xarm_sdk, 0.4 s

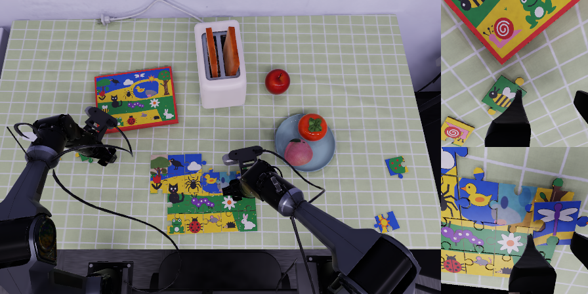R 234 -82 40, 0 1 -100, 18 -98 -1, 49. L 350 330 40, 0 -5 -100, -53 -85 4, 68. Camera 149 -3 848, 25 -1 -97, -2 -100 0
right.set_servo_cartesian([233.5, -81.9, 39.6, -179.5, 0.1, 10.2])
right.set_gripper_position(418)
left.set_servo_cartesian([350.4, 330.1, 39.7, 177.5, -1.7, -32.1])
left.set_gripper_position(577)

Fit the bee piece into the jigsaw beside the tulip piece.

right.set_servo_cartesian([293.2, 10.6, 39.8, -179.8, 0.1, 1.8])
right.set_gripper_position(363)
left.set_servo_cartesian([360.6, 401.3, 40.4, 179.9, 0.1, -65.3])
left.set_gripper_position(583)
